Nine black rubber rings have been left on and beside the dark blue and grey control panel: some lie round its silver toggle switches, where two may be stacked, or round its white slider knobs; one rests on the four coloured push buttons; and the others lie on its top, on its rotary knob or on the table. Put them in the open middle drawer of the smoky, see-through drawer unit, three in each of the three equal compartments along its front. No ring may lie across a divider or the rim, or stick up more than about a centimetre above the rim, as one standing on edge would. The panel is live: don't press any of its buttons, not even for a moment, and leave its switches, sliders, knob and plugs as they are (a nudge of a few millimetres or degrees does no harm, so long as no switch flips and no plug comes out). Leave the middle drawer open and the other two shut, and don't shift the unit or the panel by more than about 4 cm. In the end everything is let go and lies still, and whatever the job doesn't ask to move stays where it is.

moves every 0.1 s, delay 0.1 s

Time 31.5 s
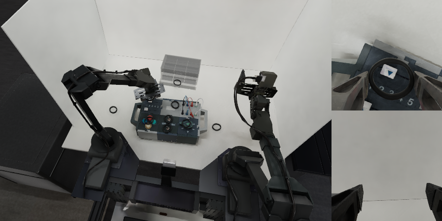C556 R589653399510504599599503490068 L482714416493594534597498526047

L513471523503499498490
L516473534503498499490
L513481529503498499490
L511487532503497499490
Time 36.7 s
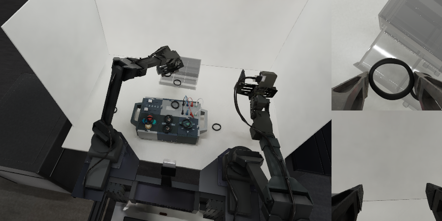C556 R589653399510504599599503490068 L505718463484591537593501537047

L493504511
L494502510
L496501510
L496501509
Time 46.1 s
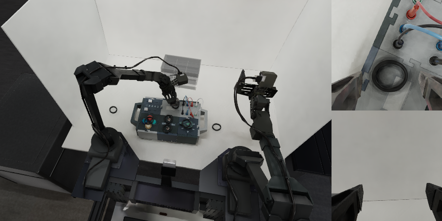C556 R589653399510504599599503490068 L517713407541590511526500403061

L501503499
L501503499
L501503499
L501503499
L501503499
L501502499
L501502499
L502502499
L501503499
L501503499
L501503499
L501503499
L501503499
L501503499
L501503499
L500510498499500501506
L499516497500500500506
L498519495
L497516494
L497515494
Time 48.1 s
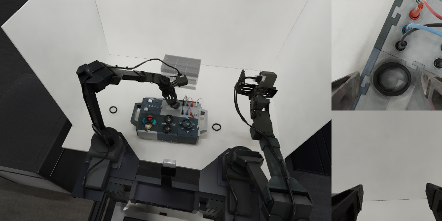C556 R589653399510504599599503490068 L517716407542590512526501403067

L497515494
L497516494
L497515495
L497513495
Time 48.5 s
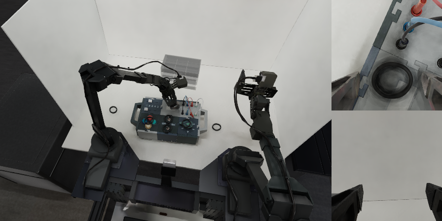C556 R589653399510504599599503490068 L517719407543590512526501404067

L497513495
L497513494
L497512494
L497509495
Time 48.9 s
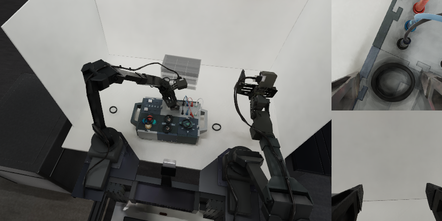C556 R589653399510504599599503490068 L517721407543590512526501404067

L497507494
L497507494
L496507495
L496507495
L497506495
L497506494
L497506494
L497506494
L497506495
L497506495
L498505496
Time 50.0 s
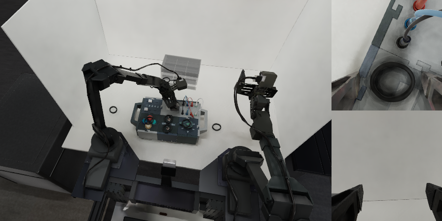C556 R589653399510504599599503490068 L517722407542590512526500404067

L498505496
L497505496
L498505496
L498504496
L498504496
L498504496
L498504497
L498504496
L498504497
L498504497
L498504497
L498504496
L498504497499501501460
L498504497499501501460
L498504497499501501471
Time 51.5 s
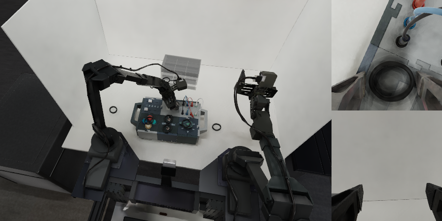C556 R589653399510504599599503490068 L516722407542590512526500403050

L498504497499500501477
L498504497499500501477
L498504497499500501477
L501489501500500499490
L505474504502500498490
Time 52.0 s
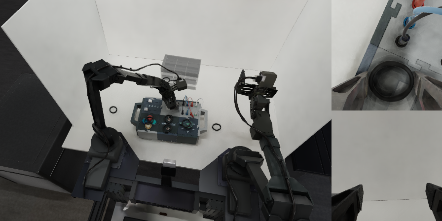C556 R589653399510504599599503490068 L516722407542590511526500403048

L504466510502499497490
L502466514502499498490
L498472525501496498490
L495477537501492498490
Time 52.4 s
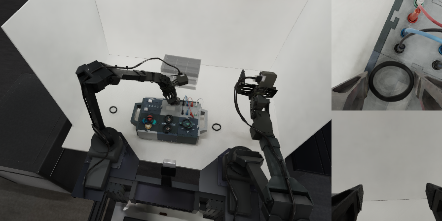C556 R589653399510504599599503490068 L518713408543589512525501403048

L494482537501491499490
L497488539501491499490
L501493540501490499490
L502495543500489499490
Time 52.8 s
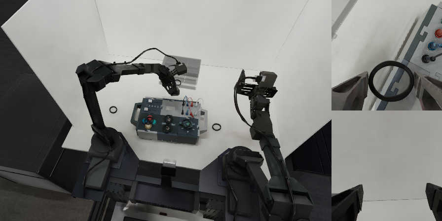C556 R589653399510504599599503490068 L517708420543589517534501406048

L504498544500487499490
L507501544500487499490
L509503544501487499490
L514505541501487499490
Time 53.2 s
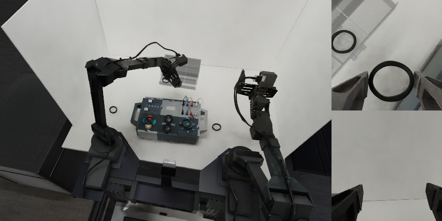C556 R589653399510504599599503490068 L520708435541588523548500412048

L517506540501486498490
L520506538501487498490
L524505530501489498490
L526503522502492499490
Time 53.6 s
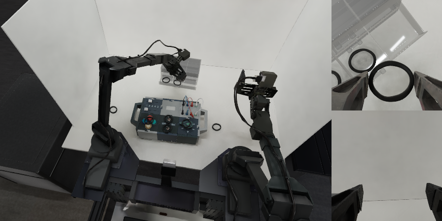C556 R589653399510504599599503490068 L525711448538588529562499422048

L525502514502494499490
L523501510502496499490
L516498508502497499490
L513497506
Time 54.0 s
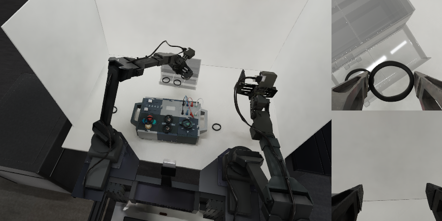C556 R589653399510504599599503490068 L533714453536587533569499427048

L512497504
L512497502
L512496502501499499490
L512496502
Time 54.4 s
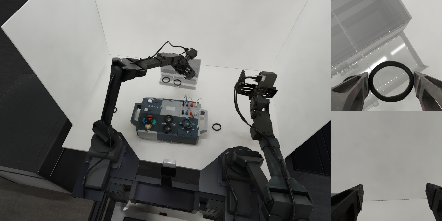C556 R589653399510504599599503490068 L536715454535587533570499428048

L511496501
L510496501
L508495501
L506493502
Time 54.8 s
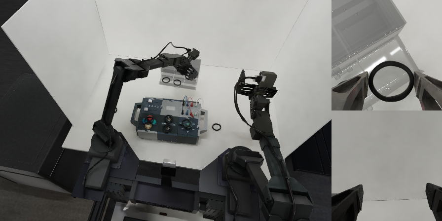C556 R589653399510504599599503490068 L539716454535588533570499429048

L503494502
L503494502
L503494502
L503495501
L502495502
L503494502
L503495501
L503494502
L503494502
L503494501
L504494501
L503494502
L503494502
L503493502
L503495502
L503494502
L503495501
L503494501
L503494502
L503494501
L503494502
L503494502
L503494502
L504505502
L505514504
L504513503
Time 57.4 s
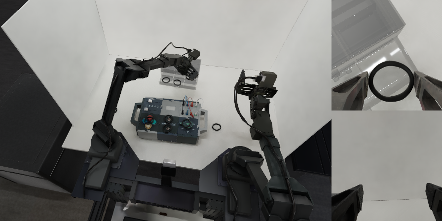C556 R589653399510504599599503490068 L539717454535587534570499429048

L504513502
L503513503
L502513503
L501507502
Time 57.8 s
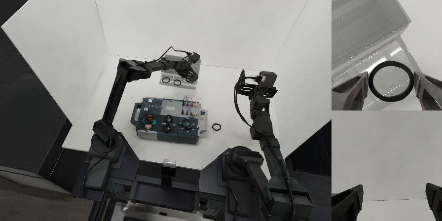C556 R589653399510504599599503490068 L540723455535587534570499429048

L502505502
L500506502
L501507502
L501507502
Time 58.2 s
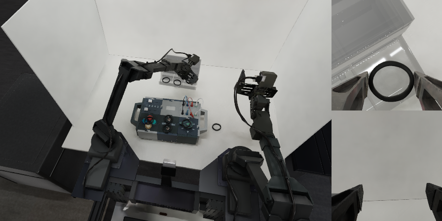C556 R589653399510504599599503490068 L540726455535587534571499429048

L500504501
L500503502
L501503503
L500503502
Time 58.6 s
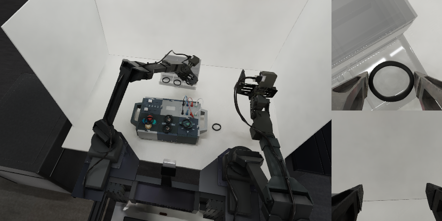C556 R589653399510504599599503490068 L540729455535587534570499429048

hold
L500498502
L501498501
L500498501
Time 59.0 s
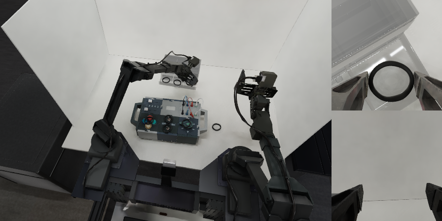C556 R589653399510504599599503490068 L541730455536587534570499429048

L500497502
L500498501
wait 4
L499498502
hold
L500498501
hold
hold
L500498501
L500498501
hold
L500499500500499499514
L500499500500499499508
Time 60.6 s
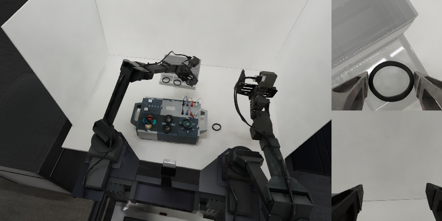C556 R589653399510504599599503490068 L541730455536587534570499429049

L499498501501500500505
hold
hold
hold
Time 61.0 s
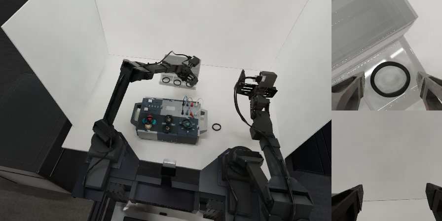C556 R589653399510504599599503490068 L541729456536587535570499429055

hold
L502487502501499499500
L504473505502499497500
L504470504502500497500
L505471503502500498500
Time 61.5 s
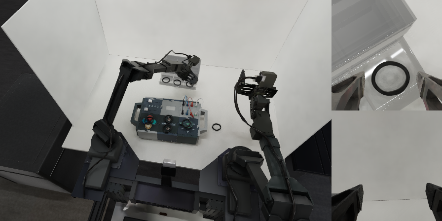C556 R589653399510504599599503490068 L541727456536586535570499429055

L496474501
L489477498
L476479493500498499500
L465484491499496500500
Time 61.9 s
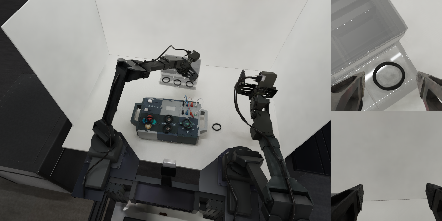C556 R589653399510504599599503490068 L539719455537585536570499429055

L469488493500497501500
L468492491499496502500
L465494488498495503500
L460493487497493503500
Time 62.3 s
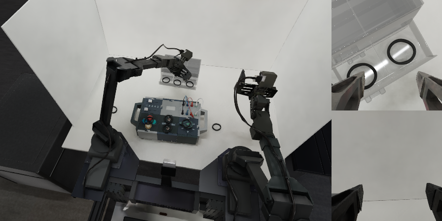C556 R589653399510504599599503490068 L528715452535586537573500431055

L458494487496491503506
L457496486495490504506
L458497486495490504500
L457498485495490505500
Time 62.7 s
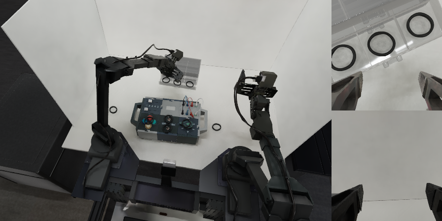C556 R589653399510504599599503490068 L515712447528589536579500439061

L457499485494490505500
L457500485494491504500
L457501485494490504500
L456502485494490504500
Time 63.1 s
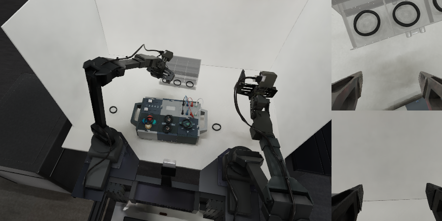C556 R589653399510504599599503490068 L501711442520592534585501448061

L458503484493490504500
L457506483492490504500
L457507483492490504500
L457508483492490503500
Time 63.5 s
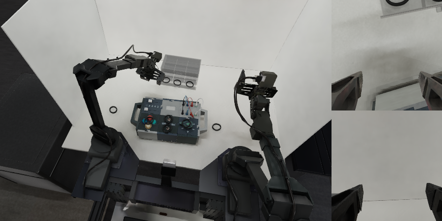C556 R589653399510504599599503490068 L486710438513595529591501458061

L458508483492490503500
L458509482492490503500
L458511481492490503500
L458511482492490502500
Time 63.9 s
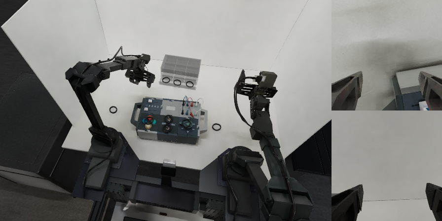C556 R589653399510504599599503490068 L472711433507597523595501469061

L459512481491491502500
L459513481490491502500
L459514481491491502500
L460516481491491501500
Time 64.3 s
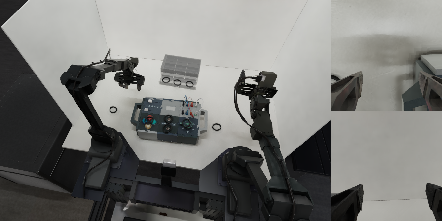C556 R589653399510504599599503490068 L458714428503599517598501479061

L460516481491491501500
L461517481491491501500
L462520480491491500500
L462521481491492500500
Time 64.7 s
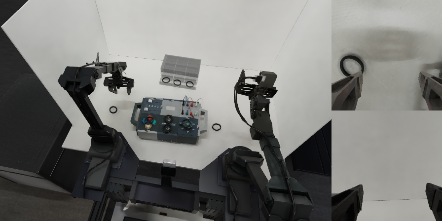C556 R589653399510504599599503490068 L444717423500600510599501490061

L467525482492493500500
L474528484493495500500
L480527486494497499500
L484524488495498499500
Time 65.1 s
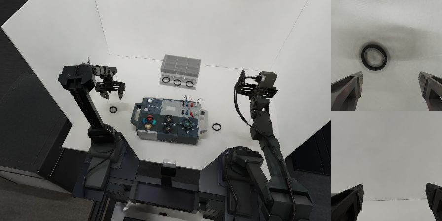C556 R589653399510504599599503490068 L433723419500600505600501497061

L489519490495498499500
L493517491496498499500
L496518491496499499500
L498518492496499499500
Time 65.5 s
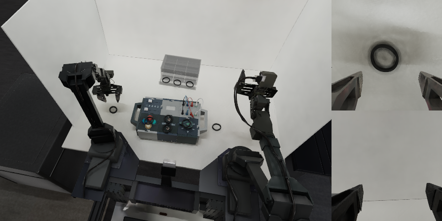C556 R589653399510504599599503490068 L429727418500600504600500499061

L498517492496499500500
L498517492496499500500
L498517492496499499500
L498517492496499499500
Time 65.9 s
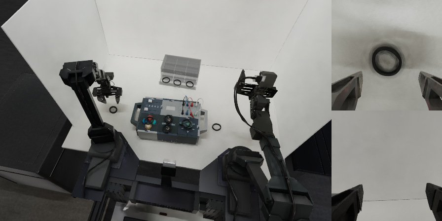C556 R589653399510504599599503490068 L428730418499600504600501498061

L498514492496499499500
L499511492496499499500
L500509491496499499500
L500508491496500499500
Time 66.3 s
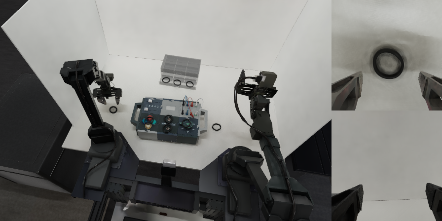C556 R589653399510504599599503490068 L428732418500600504600500499061

L500508492496500499500
L500508493496499499500
L500508492496499499500
L500508493496499500500
L500507493497499500500
L500508492496499499500
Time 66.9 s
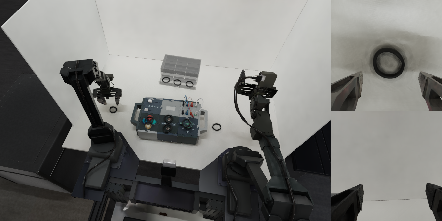C556 R589653399510504599599503490068 L427732418499600503600501499061

L501508492496499499500
L501507492496499499500
L500507493496499499500
L501508492496499499500
L500507493497499499500
L500507493497499499500
L501508492496500499500
L500508493496500500500
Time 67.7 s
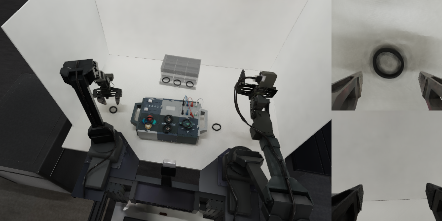C556 R589653399510504599599503490068 L428732418500600503600500499061

L500508493496499500500
L500507493497499499500
L501507493497499499500
L501508493496499499500
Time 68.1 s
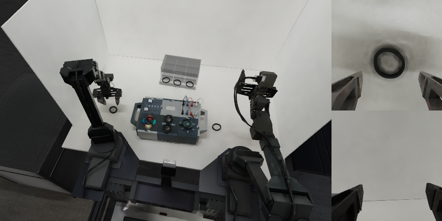C556 R589653399510504599599503490068 L427733418499600503600501499061

L500507493496500499500
L500507493496500499500
L500507493497500499500
L500507493497499499500
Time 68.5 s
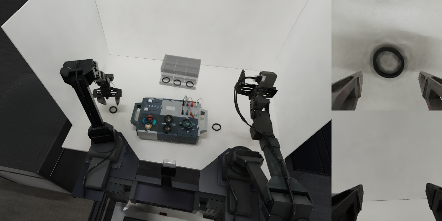C556 R589653399510504599599503490068 L428733418500600503600500499061

L500507494497499500500
L500507493496499500500
L500507493496499499500
L501507493496499499500
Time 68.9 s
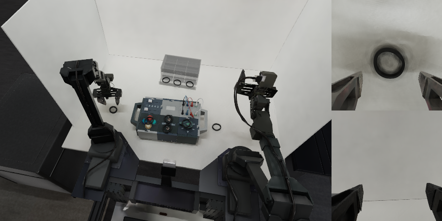C556 R589653399510504599599503490068 L427733418499600503600501499061

L501507494497499499500
L500507494497499499500
L500507493497499499500
L500507493496500499500
L500507493496499499500
L500511490496499499505
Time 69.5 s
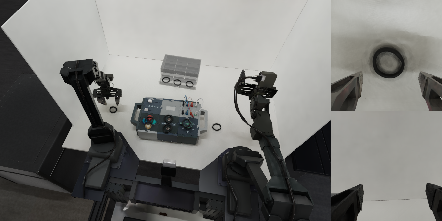C556 R589653399510504599599503490068 L427733418500600503600500499061

L499514487497499500505
L499522487497499500500
L500526489496499499500
L500523491496499499500
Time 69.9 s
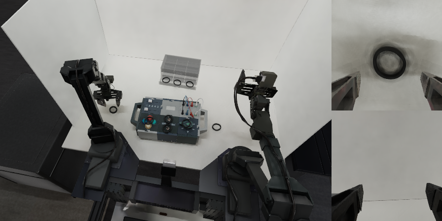C556 R589653399510504599599503490068 L427736416499600504600501499065

L500521491496499499500
L500520490496500499500
L500519491496500499500
L500518491496499499500
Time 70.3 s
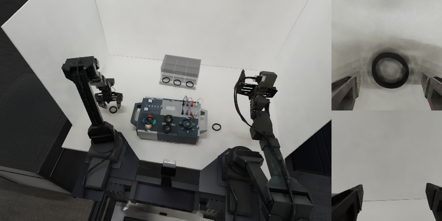C556 R589653399510504599599503490068 L427741416499600504600501499065

L500516491496499499500
L500515491497499499500
L500515491497499499500
L500514491496499500500
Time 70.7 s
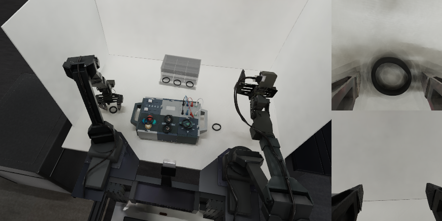C556 R589653399510504599599503490068 L427744416500600504600500499065

L501512490496500500500
L501509491496500499500
L501508491497499499500
L501508491496499499500
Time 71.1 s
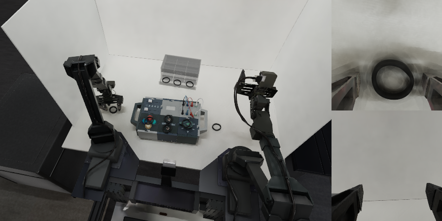C556 R589653399510504599599503490068 L427745416499600504600501499065

L501508490496499499500
L501507490496499499500
L501507491496499499500
L501507491496500499500
L501507491496499499500
L501507491496500499500
L500507491496499499500
L500507492497499500500
L501507491496500500500
L501507491496499499500
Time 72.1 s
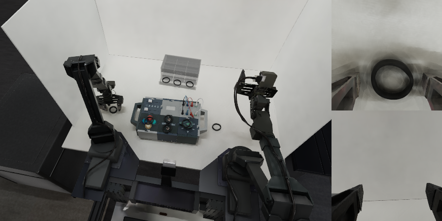C556 R589653399510504599599503490068 L427745416499600503600501499065

L501507491496499499500
L501507492497499499500
L501507492497500499500
L501507492496499499500
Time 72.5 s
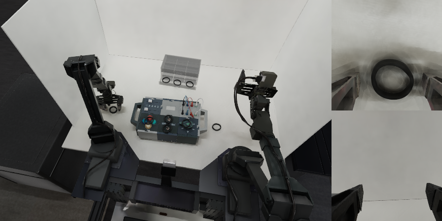C556 R589653399510504599599503490068 L427745416499600504600501499065

L501507490496499499500
L500507491496499499500
L501507492496499499500
L500507491496499499500
L500507492497499500500
L500507492497500500500
L501507491496499499500
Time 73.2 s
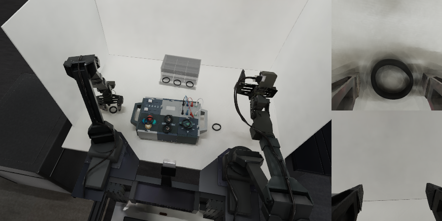C556 R589653399510504599599503490068 L427745416499600503600501499065

L501507491496499499500
L501507491496499499500
L501507491496499499500
L501507491496499499500
L500507492497499499460
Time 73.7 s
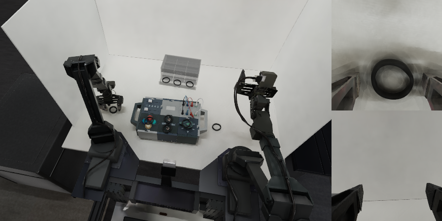C556 R589653399510504599599503490068 L427745416499600503600501499065

L500507492497499499460
L501507492497500500473
L501507490496500500482
L501507491496499499482
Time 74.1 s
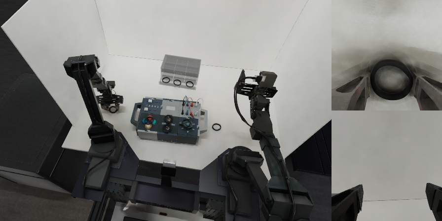C556 R589653399510504599599503490068 L427745416499600504600501499043

L502507491496499499482
L501495497498499499490
L499483503501499500490
L505475506
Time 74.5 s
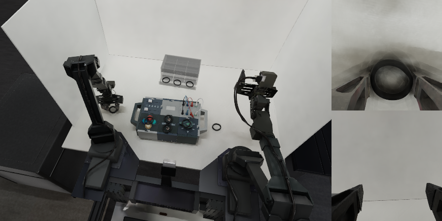C556 R589653399510504599599503490068 L427744416499600504600501499043

L510473507
L525474510
L538473516
L543478517
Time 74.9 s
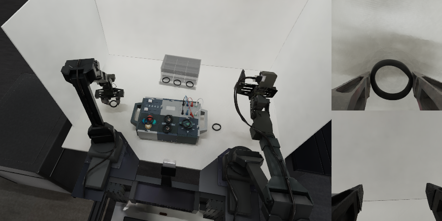C556 R589653399510504599599503490068 L431733420499600506600501501043

L540482517
L536485515
L524492510
L525493510
